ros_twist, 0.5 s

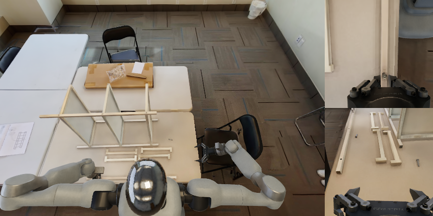R 318 -299 111, 8 76 -64, 100 -10 0, 102. L 168 405 31, 0 0 -100, -100 -2 0, 18. Camera -97 -46 1387, 55 -1 -84, -1 -100 1

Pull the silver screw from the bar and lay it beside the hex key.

right_twist: {linear: {x: 0.000, y: 0.000, z: 0.000}, angular: {x: 0.00, y: 0.00, z: 0.00}}
right_gripper: {position: 0.101}
left_twist: {linear: {x: -0.001, y: 0.001, z: 0.033}, angular: {x: 0.00, y: 0.00, z: 0.00}}
left_gripper: {position: 0.000}
